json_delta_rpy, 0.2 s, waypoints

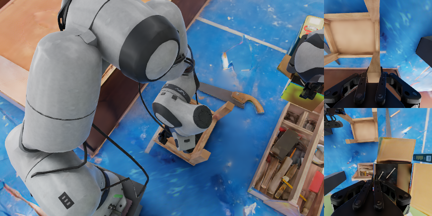R 507 -206 473, 0 0 -100, 98 -19 0, 3. L 318 224 227, 6 46 -88, -99 15 1, 36. Camera -4 3 1184, 39 25 -89, 38 -92 -9

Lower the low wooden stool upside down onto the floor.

{"right": {"position": {"x": 0.1, "y": 0.2, "z": -0.1}, "rotation": {"roll": 0.1, "pitch": 0.1, "yaw": 0.0}, "grip": 0.00}, "left": {"position": {"x": 1.7, "y": 23.7, "z": -16.9}, "rotation": {"roll": -0.2, "pitch": -0.2, "yaw": 0.5}, "grip": 0.00}}
